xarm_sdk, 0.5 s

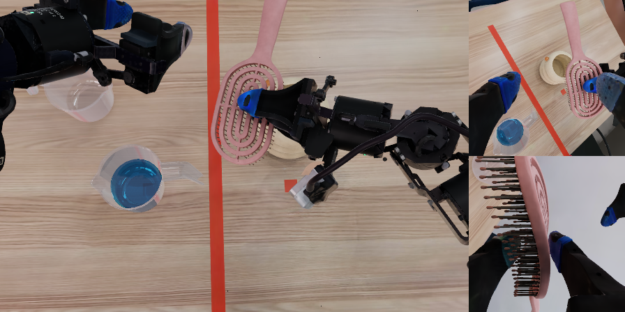R 339 -47 240, 32 92 -24, -9 28 96, 26. L 385 41 345, 47 -61 -64, -52 -78 36, 71. Camera 127 -26 819, 25 -1 -97, -3 -100 0
right.set_servo_cartesian([338.5, -46.8, 239.9, 103.8, 9.9, 163.5])
right.set_gripper_position(237)
left.set_servo_cartesian([384.6, 41.4, 345.1, 151.0, -42.6, -13.2])
left.set_gripper_position(635)

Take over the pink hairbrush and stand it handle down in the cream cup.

right.set_servo_cartesian([356.5, -74.4, 254.6, 90.4, -20.7, 148.8])
right.set_gripper_position(0)
left.set_servo_cartesian([348.6, 91.7, 330.8, 169.3, -61.4, -38.5])
left.set_gripper_position(639)
